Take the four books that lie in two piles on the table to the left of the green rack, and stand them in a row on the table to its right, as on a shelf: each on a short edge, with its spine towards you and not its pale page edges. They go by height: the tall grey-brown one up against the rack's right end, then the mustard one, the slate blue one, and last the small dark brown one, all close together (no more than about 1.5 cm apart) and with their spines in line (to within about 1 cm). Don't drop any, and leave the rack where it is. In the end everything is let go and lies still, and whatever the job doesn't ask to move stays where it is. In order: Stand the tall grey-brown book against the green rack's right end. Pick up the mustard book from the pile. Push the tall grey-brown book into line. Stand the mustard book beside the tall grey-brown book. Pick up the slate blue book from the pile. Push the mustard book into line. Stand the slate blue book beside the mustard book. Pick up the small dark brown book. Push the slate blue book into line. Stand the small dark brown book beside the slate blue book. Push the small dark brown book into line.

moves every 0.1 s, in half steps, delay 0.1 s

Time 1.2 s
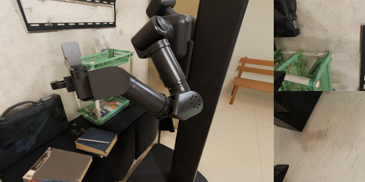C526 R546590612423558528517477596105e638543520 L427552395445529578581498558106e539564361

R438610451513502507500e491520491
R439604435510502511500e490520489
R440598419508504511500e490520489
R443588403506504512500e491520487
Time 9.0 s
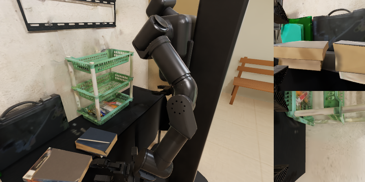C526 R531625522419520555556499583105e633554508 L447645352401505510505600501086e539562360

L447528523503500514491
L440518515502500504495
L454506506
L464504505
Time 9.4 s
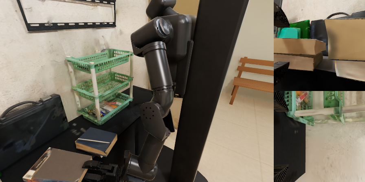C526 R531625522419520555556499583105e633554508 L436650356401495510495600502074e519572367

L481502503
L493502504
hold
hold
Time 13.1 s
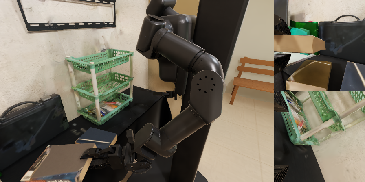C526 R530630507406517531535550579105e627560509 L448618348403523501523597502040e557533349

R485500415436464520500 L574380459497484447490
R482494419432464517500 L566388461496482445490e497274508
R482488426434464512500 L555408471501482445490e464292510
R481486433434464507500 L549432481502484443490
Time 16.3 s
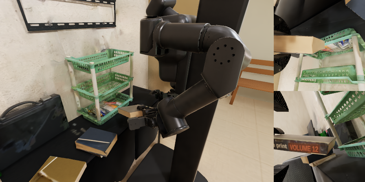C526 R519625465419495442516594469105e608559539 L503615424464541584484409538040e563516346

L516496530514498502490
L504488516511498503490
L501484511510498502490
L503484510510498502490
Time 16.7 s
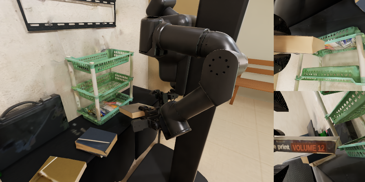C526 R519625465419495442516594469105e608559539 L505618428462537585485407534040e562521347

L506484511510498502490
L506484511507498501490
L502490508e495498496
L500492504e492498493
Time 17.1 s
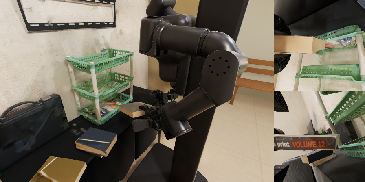C526 R519625465419495442516594469105e608559539 L505617428461535585484406531040e563521347

L502494504
L501496502
hold
hold
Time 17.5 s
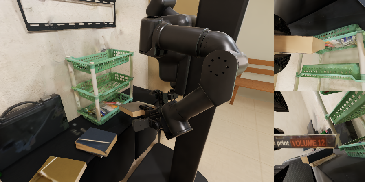C526 R519625465419495442516594469105e608559539 L505616429461534586484406530040e562520346

hold
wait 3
R482500487498500501484
R466500475497500499484
R449496463497502499474
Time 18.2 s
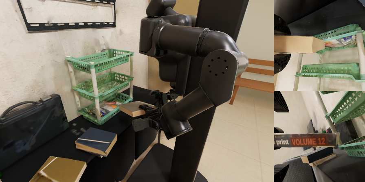C526 R518625464419495442517593469100e607560538 L505616429461534586484406530040e562520346

R441496461498502501481
R436492459499502503485
R438494463501502502492
R448496469501500502494
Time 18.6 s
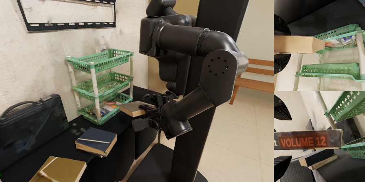C526 R507624455419495442517593468075e603566534 L505616429461534586484406530040e562520346

R456496476
R471498488500502500460
R486498494500502500460
R495500498500502500460
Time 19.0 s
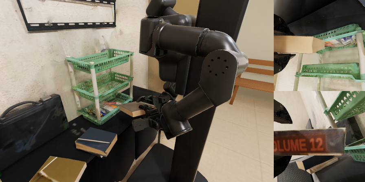C526 R500624451419495442517593468053e599569530 L505616429461534586484406530040e562520346

R497500499500500500460
R497498499498500501460
R497498499498500501460
R497498499500500500460
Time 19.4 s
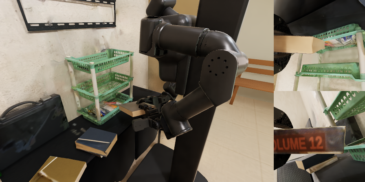C526 R499624451419495442517593468040e599569530 L505616429461534586484406530040e562520346

hold
hold
hold
hold
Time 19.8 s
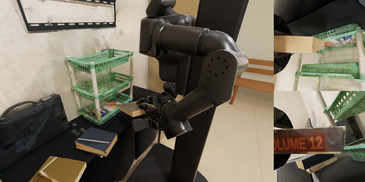C526 R499624451419495442517593468040e599569530 L505616429461534586484406530040e562520346

L502500499500502500528
L504500498500502500528
L503504496500500500525
R498494501 L503510489497500499510e472496476
R498494501 L509504475e466480470
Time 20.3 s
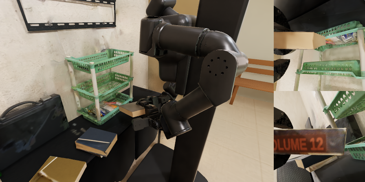C526 R499625451419496442518593469039e599569530 L505614429461532587486405528065e561520345

R498494501 L522496464
R504496507505504506490 L513498434496492497524
R508498516512508510490 L495500412497484499524
R519500528522512511490 L456524399497470499534
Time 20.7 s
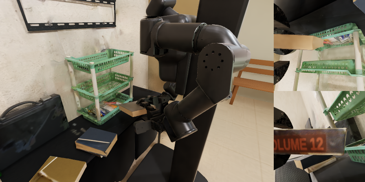C526 R500624452418495443515595471039e600568530 L506612421458531585484405527078e558516342

R526498536531516516490 L420544395496458500522e500520504
R532498549539522518490 L402552395496452502514e498540505
R536498556544526520490 L403554397498452501505
R538500559548528518490 L399558397498452501500
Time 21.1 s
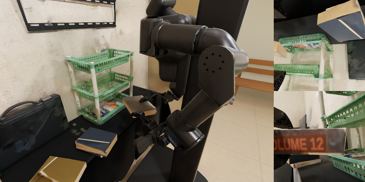C526 R505625461412498453500600496039e608565529 L491620401435532569476405521106e558520343

R538502559549530517490 L397560398496454502500
R535504558552530513490 L398562400496454502500
R535508558554530508490 L399564402498452501500e474574516
R535506558553532506490 L402568407498454501500e464576514
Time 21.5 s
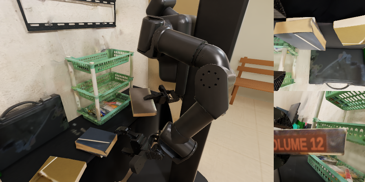C526 R511625474404501473492594534039e617563524 L470632380415532542471405512106e558533348

R533504559554532504490 L406570416498460501500
R531506559555532501490 L420560429498466501500
R530504561554532499490 L430550439498470501500
R526504563554534495490 L453538457500478500500
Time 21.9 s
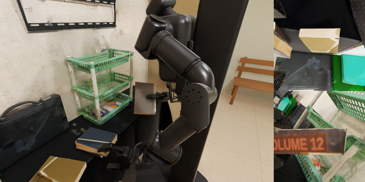C526 R517626486400506496502573569040e621563515 L453644365407531517469405504106e551547352

R525502566552534491490 L468526469500486500500e468522499
R520500569551536489490 L487514480497492499500e475504486
R519500571551538485490 L499506494
R517502572547538482490 L504504498
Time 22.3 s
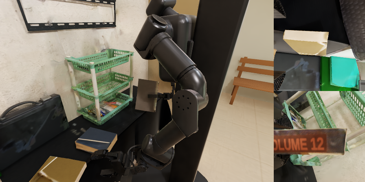C526 R521627498403510522525541588040e624564506 L447648360405531509469405502106e546552353

R517500575543540480490 L502502495
R511494564537536481490 L502502495
R508490554530530484490 L502502495e485494485
R506490537521522489490 L502502495e484492481
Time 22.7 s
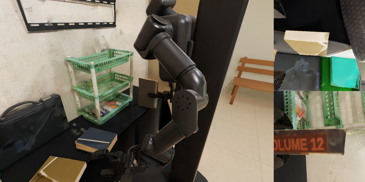C526 R523629510414515548549507587039e627562497 L447648359405531508469405502106e546552352

R503490528514516493490
R502490512506508499490
R502488508
R502490504
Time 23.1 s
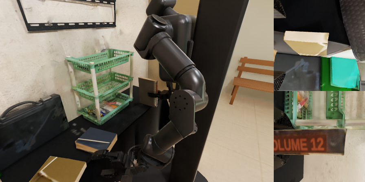C526 R524629514419515556556497583039e628561494 L447649360405531509469405502106e544551351

R502490504
R502490504
R502490504
R501494502
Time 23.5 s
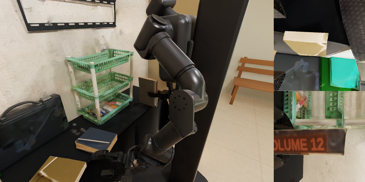C526 R524628514419515557557497582039e628561494 L447649359405531508469405502106e544551350

R501496502
hold
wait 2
R487504509 L488510495501498506492
R471506518 L477518490502496512492
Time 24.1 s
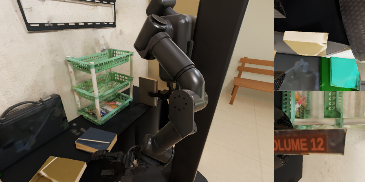C526 R524628515419514557557498582039e627562494 L447649359405530508470405502106e543553351

R450512530 L458538484504492521476
R440514536 L443550478505488527479
R438512532 L438550480503488523478
R442510528 L441540486502490517487
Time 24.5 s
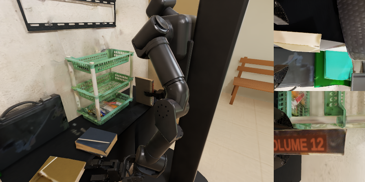C526 R515630521419514557557497582039e623565496 L439655355401514503486401498083e531565359

R446510522 L443524494502494508491
R447508516 L441512499501498502495
R456506511 L453504500
R464506510 L465502498
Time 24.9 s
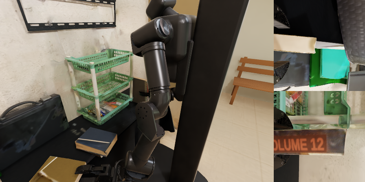C526 R505631525419514557557497582039e617569497 L428659354400508500492400497072e516573368

R479512507 L482504500
R489514501 L494502501
R497510499
R497506499
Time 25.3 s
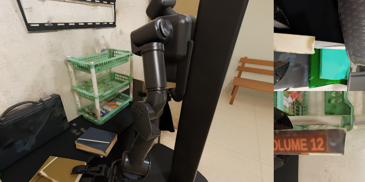C526 R501633526419513557557497582039e614571497 L424659354400508500492400497071e513574369

R497506499
R497506499
R497506499
R499504498
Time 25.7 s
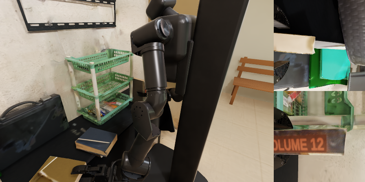C526 R501633526419513557557498582039e613572497 L424659354400509500491400497071e513574369

R501504497
R501504497
R501504497
R501504497
R501504497
R501504497499500498517 L500500500500500500460
R501504497499500498517 L500500500500500500460
R502502499500500500515 L500500500500500500460
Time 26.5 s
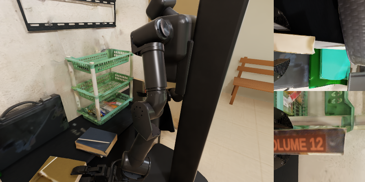C526 R501633525419514557557498582044e613572497 L424660354400509500491400497053e513574369

R504502503500500500507 L500500500500500500460
R517510493 L500498500501500502465
R532514483 L500498500501500502465
R558530465 L501490502498500505465
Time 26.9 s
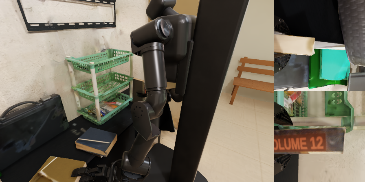C526 R502634525419513557557498582055e613572496 L424660354400509500491400496037e513574369

R574540452 L503480501500500509490
R581548448498500496494 L505466502500500513490
R581548451498500496494e490506489 L506458499500500518490
R551560473495498494465e472514503 L506464499501500515490
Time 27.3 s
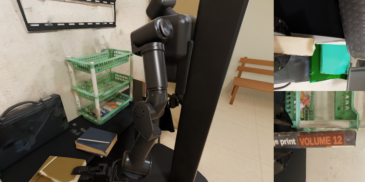C526 R516640516419513557557498582053e613572493 L426656354400502500498400497034e514573369

R518572491491494491468 L500468500499500512490
R500556504493494495460 L500480500500500509490
R500544504494496497472 L497488499
R500524504496498497484 L496494500
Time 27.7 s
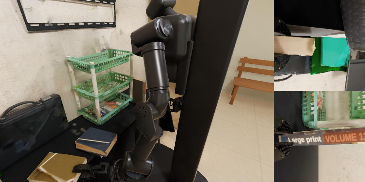C526 R521652514418520554555501584009e607575493 L427652353400497500503400497034e516573368

R498506501 L495492503
L495492503
L495492503
R503502501 L495494503
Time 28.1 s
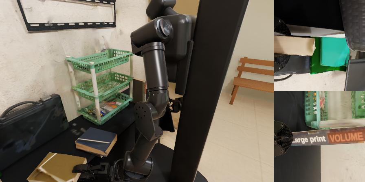C526 R520654514418521553554501584000e605575493 L427652354400496500504400497034e515573369

R503502501 L497496499
L497496499
hold
hold
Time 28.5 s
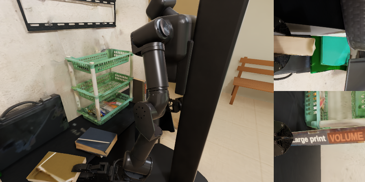C526 R520654514418521553554501584000e605575493 L426651354400495500505400497034e515573368

hold
hold
R487500509 L505482497
R473500518 L510464497
R458496527 L527432495
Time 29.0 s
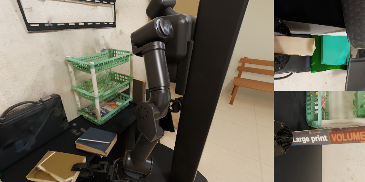C526 R520655515418522553554501584000e605576493 L426648354400495500505400497034e519571365

R451494528 L538410496
R450494530 L576412508500510496490
R446492535e476508528 L608428521498520492490
R444492536e473508530 L628460542494534485490
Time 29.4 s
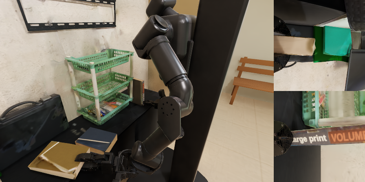C526 R512656520418522553554501584000e602576496 L436632355400496505503400497034e537558354

R443490534 L629478557493544481490
R451490528 L614484585492546480490
R458490524 L602482600493544481490
R467492519 L591480613493540483490
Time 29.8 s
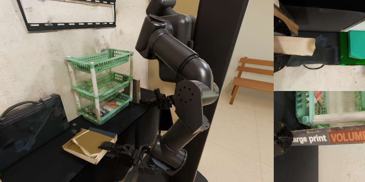C526 R504655525418522552554501584000e598578500 L460627369407510534491400504034e547540344

R473492518 L584482614491536487490e528446490
R481492512 L582480618492534489490e531456499
R489492508 L579478617492530489490
R505490497501502502514e504498512 L577478618493528490490
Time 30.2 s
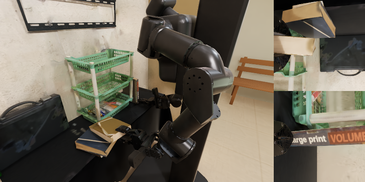C526 R501655527418522552554501584000e597578501 L476623393421521557484402515034e551530341

R520486487501500502507e515494512 L578480619493528490490
R543474462496496505540 L575482621494526492490
R563466447490498507539 L573480622495524494490
R554446431472490519540 L560482611495518494490
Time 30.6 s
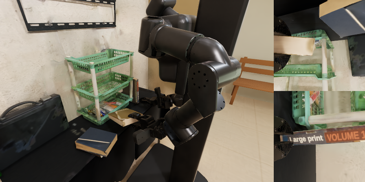C526 R507651523417521552554503584023e603576503 L491620417436530570483405525034e554525341

R535426428453484531540 L551482598495514496490
R525420426442478532540 L534486570499510498490
R521424419440474531540 L524488551501506497490
R516436419438472528535 L510496524
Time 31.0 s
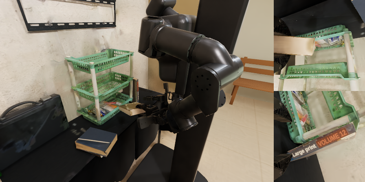C526 R514638509408518534539542582075e615570507 L501618434444534575484406530034e557525343

R512450419436470524523 L504494512
R504460426436468520511 L498496505
R499468428434466516500 L500498504
R498472436436464511500 L500498504
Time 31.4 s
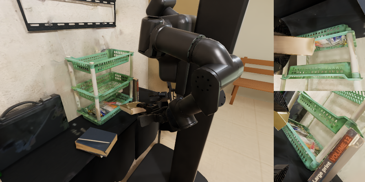C526 R517631493401513505513581558105e619563519 L501617436445535576483406531034e557526344

R495474439437464508500 L500498504e490504494
R492478446438462503500 L502498504e487504493
R490480446441460499500 L502498504
R488482452443460494500
